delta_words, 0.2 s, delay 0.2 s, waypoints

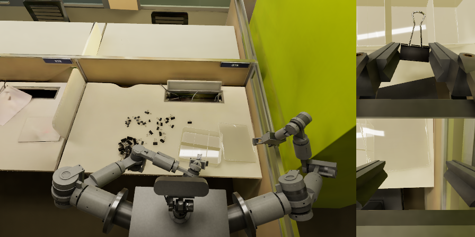R 506 1165 562, -2 97 24, 100 4 -7, 74. L 148 1326 519, 16 88 44, 97 -7 -22, 39. Camera 1437, 1 84 54, 100 -1 0

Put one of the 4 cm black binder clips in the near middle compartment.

R right 0 tipaway 0 L away 30 tipnear 11 ccw 1 tipright 1 close 4
